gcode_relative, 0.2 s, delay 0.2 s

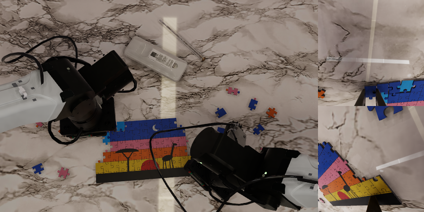R 153 -83 17, 20 44 -88, -54 -70 -47, 0. L 232 112 16, 1 -7 -100, 11 -99 7, 13. Camera -2 -4 859, 32 -1 -95, 2 -100 2

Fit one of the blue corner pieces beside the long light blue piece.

T2 G91 G1 X0.9 Y-0.9 Z2.8 A0.0 B0.0 C0.0 S28.3
